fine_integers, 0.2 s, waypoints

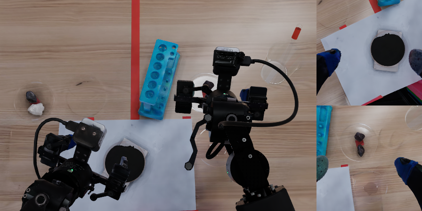R 314 -153 125, 53 -7 -84, -12 -99 1, 91. L 202 80 119, 55 -27 -79, -44 -90 0, 92. Camera 45 -27 899, 30 -1 -95, -3 -100 0
31391,-15258,12454,29704,-1743,8686,9148,20250,8049,11923,27662,-6426,9519,9229

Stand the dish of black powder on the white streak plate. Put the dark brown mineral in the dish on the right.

30883,-15264,13229,29817,-1901,8797,9267,20684,8856,12551,27654,-6513,9593,9277
